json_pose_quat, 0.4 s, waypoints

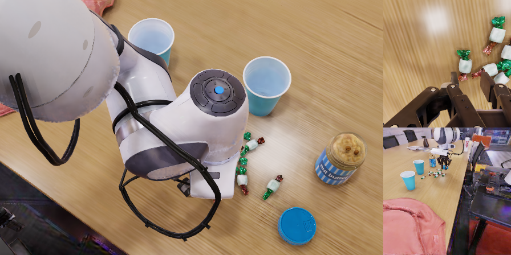R 525 -142 75, -1 0 -100, 100 -6 -1, 33. Camera 299 -316 921, 30 30 -91, 70 -72 0
{"arm": {"position": [0.525, -0.142, 0.075], "rotation": [0.001, -0.729, -0.684, 0.004], "gripper": 0.033}}

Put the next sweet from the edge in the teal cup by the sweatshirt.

{"arm": {"position": [0.526, -0.144, 0.017], "rotation": [0.002, -0.731, -0.682, 0.002]}}
